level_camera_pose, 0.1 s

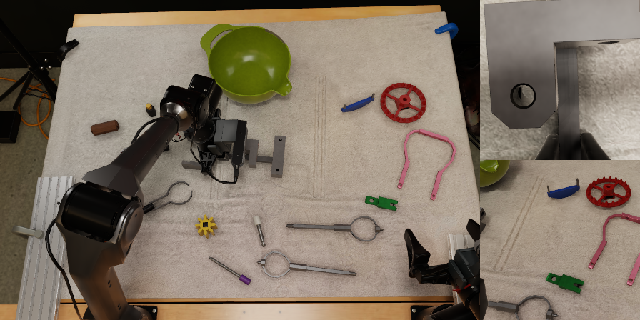R 273 758 167, -18 49 85, 98 11 15, 100. L -100 951 393, 25 97 -2, -12 1 -99, 12. Camera 968, -6 93 37, 100 7 0
R568690292482549585598511515100 L475738348525597498488501401012

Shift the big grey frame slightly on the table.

L475738348525597498489500401000
